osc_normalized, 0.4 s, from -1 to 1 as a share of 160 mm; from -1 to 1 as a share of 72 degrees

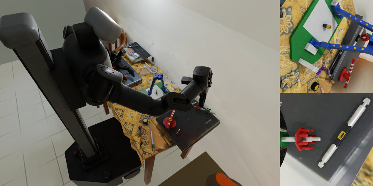R 611 -303 107, 16 -20 -97, 81 58 1, 25. L 301 165 82, 29 -87 -41, -83 -44 33, 92. Camera -62 -707 959, 30 60 -74, 89 -45 0

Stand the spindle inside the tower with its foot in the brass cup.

[0.011, -0.012, -0.066, -0.001, 0.002, 0.000, 0.41, 0.000, 0.000, 0.000, 0.000, 0.000, 0.000, -1.00]
